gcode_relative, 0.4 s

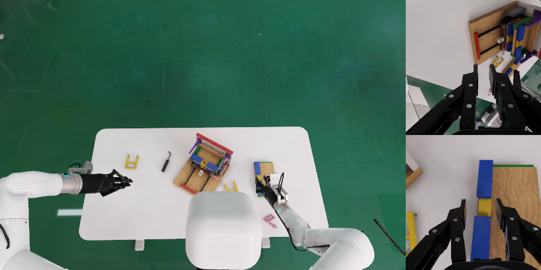R 553 -280 70, 74 19 -64, 17 -98 -10, 38. L 433 310 293, 31 -53 -79, 65 -49 58, 15. Camera 75 8 1393, 47 1 -88, 4 -100 1

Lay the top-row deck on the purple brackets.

T1 G91 G1 X16.2 Y-3.9 Z-15.0 A-4.6 B1.1 C-4.6 S37.8
T2 G91 G1 X0.0 Y0.0 Z0.0 A0.0 B0.0 C0.0 S16.3
